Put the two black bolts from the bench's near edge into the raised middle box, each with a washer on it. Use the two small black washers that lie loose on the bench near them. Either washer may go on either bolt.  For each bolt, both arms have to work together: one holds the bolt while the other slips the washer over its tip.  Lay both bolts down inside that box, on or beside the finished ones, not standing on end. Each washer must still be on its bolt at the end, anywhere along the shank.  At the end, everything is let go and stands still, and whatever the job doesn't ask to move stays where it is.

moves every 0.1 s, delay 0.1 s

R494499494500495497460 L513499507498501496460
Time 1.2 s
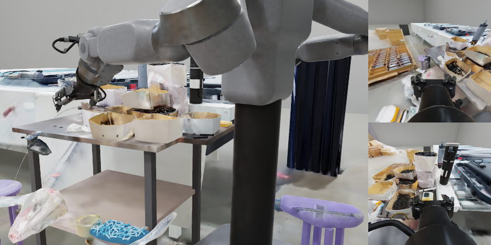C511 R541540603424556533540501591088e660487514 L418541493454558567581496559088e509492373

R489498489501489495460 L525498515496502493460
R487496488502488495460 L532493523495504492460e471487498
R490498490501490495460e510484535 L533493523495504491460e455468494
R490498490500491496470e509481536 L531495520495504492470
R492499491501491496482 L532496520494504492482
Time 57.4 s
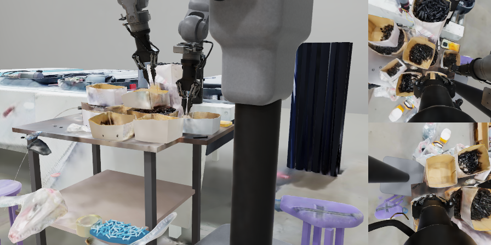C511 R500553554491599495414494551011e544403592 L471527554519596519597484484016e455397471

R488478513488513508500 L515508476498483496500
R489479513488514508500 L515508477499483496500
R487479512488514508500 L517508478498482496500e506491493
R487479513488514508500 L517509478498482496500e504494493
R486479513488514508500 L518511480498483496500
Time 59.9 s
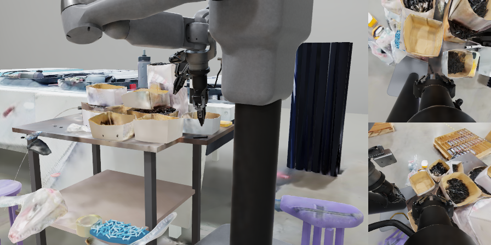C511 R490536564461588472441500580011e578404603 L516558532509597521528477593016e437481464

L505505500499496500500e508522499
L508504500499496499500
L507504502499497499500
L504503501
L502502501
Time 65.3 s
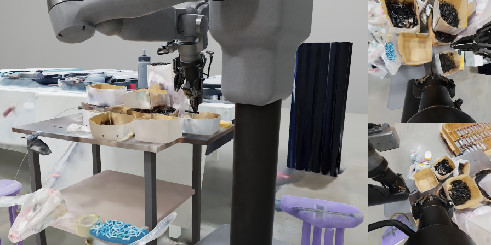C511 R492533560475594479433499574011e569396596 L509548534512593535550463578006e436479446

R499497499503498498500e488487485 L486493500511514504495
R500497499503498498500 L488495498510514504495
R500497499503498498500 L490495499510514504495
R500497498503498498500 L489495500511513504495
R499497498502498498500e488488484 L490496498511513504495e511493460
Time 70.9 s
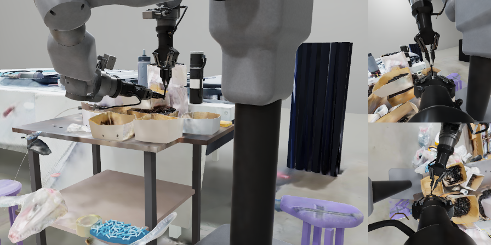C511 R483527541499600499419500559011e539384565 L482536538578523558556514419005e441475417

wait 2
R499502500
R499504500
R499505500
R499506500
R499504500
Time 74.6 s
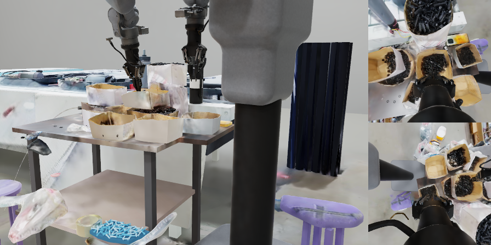C511 R507523562498600499419499558018e564377571 L455538580513598518580500440005e443426485

L495509501498501503496
L498507502
L499507500e509492510
L498508499e509491510
L494507498
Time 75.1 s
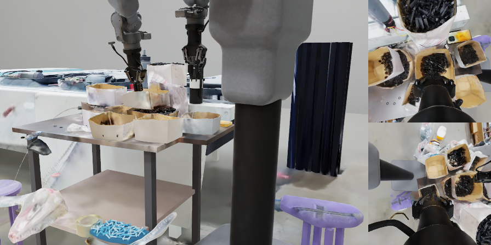C511 R508523562498600499419500558018e564377571 L456542581511598516579501439005e447424491

L496506499
L497505500
L499504499
L498502499e503497503
L498502499e503497503
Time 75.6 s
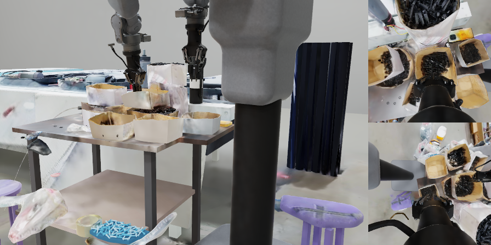C511 R508523562498600499419500558018e564377571 L455544581510598516579501439005e448423492

L498502499
L498502498
L498502498
L498502498
L498502498
L498502498
L498501498
L498501499
L498501499
L499501499
L499501499
L499501499
L499501499
L499501499
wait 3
L500500499500500501514
L500500499500500501513
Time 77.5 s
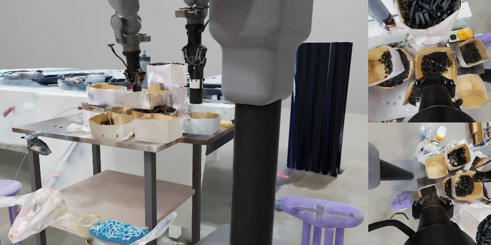C511 R508523562498600499419500558018e564377571 L454544581510598516579502439006e449422493

L499490498500500500510
L499478500
L497464498e507475490
L496455497e508469486
L496453494
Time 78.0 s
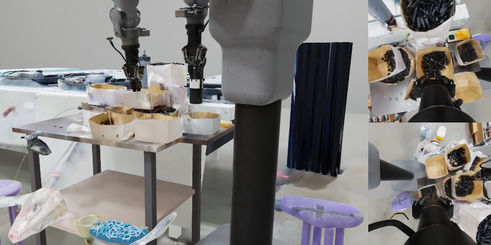C511 R508523562498600499419500558018e564377571 L453536579510598514579501439016e450417490

L497456491
L500473495
L501488501
L503496502
L503496502
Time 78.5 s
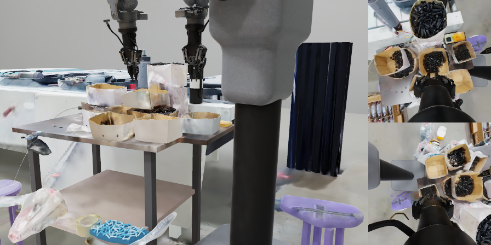C511 R508523562498600499419500558018e564377571 L452524575509598515580502440016e452408485

L503496502
L503497502
L502496503
L502496503
L502496503
L502496503
L502496503
L502496503
L501497502
L501497502
L501498501
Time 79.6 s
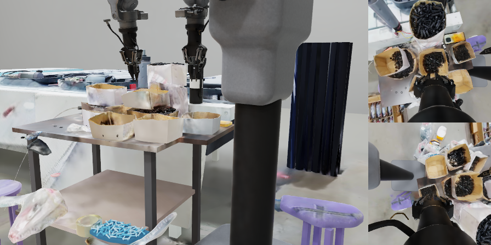C511 R508523562498600499419500558018e564377571 L452524576509598515579502439016e452408485

L501499501
hold
hold
hold
hold
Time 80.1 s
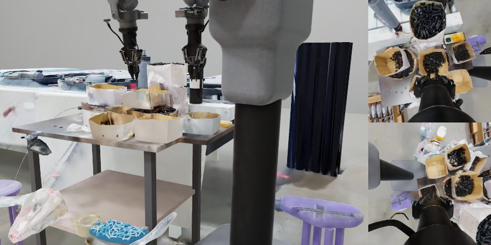C511 R508523562498600499419500558018e564377571 L452523576509598515579502439016e452408484

hold
hold
hold
hold
hold
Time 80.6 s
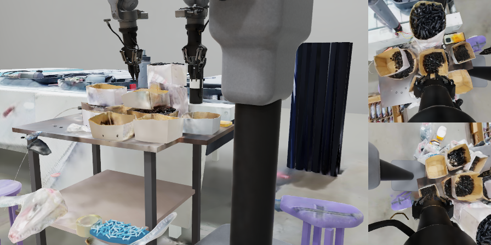C511 R508523562498600499419500558018e564377571 L452523576510598515579502439016e452408484

hold
hold
hold
hold
hold
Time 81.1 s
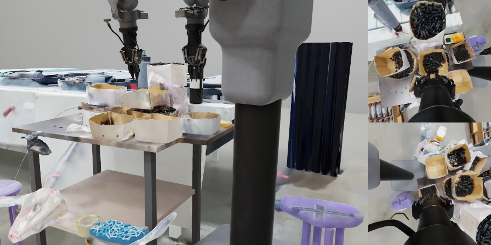C511 R508523562498600499419500558018e564377571 L452523576510598515579502439016e452408484

done
